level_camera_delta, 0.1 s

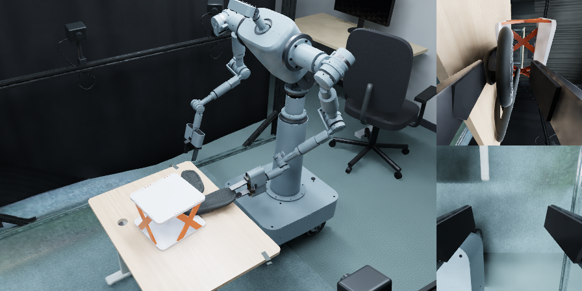R -172 1473 2049, -22 96 -16, -56 1 83, 88. L 74 1343 1552, -88 14 -46, -13 -99 -5, 53. Base. Head 0 70. Camera 1411, 0 56 83, 100 0 0

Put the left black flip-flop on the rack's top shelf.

R500500500500500500499 L500500500500500500493 B500500500 E500499
